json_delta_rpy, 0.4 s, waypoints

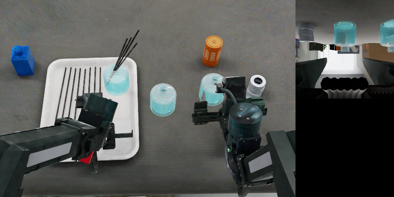R 525 -184 99, 95 9 -30, -10 100 0, 83. L 441 115 37, 50 2 -86, -6 100 -1, 13. Camera -3 -9 879, 55 1 -83, 1 -100 0

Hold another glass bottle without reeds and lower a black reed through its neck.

{"right": {"position": {"x": 0.1, "y": 1.3, "z": 4.1}, "rotation": {"roll": -0.2, "pitch": -0.6, "yaw": 0.5}, "grip": 0.96}, "left": {"position": {"x": -1.0, "y": 2.2, "z": -2.7}, "rotation": {"roll": 0.3, "pitch": 0.2, "yaw": 0.2}}}
